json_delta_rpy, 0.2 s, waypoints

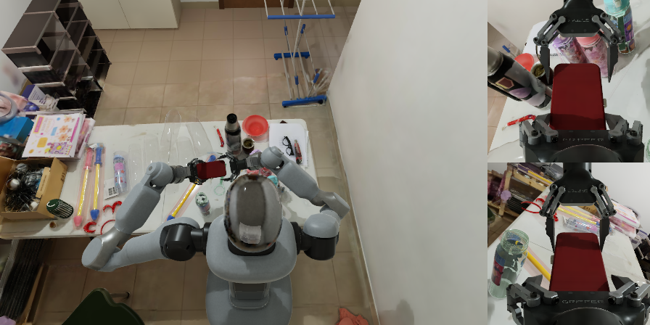R 402 154 256, 7 87 -48, 89 16 42, 100. L 394 210 259, 45 -50 -74, -89 -16 -43, 82. Camera -190 14 1410, 48 1 -88, 0 -100 -1

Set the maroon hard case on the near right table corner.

{"right": {"position": {"x": 0.5, "y": 1.1, "z": 0.3}, "rotation": {"roll": -0.3, "pitch": -0.9, "yaw": -0.1}, "grip": 0.59}, "left": {"position": {"x": -0.2, "y": -0.2, "z": 0.0}, "rotation": {"roll": -0.1, "pitch": 0.0, "yaw": 0.1}, "grip": 0.40}}
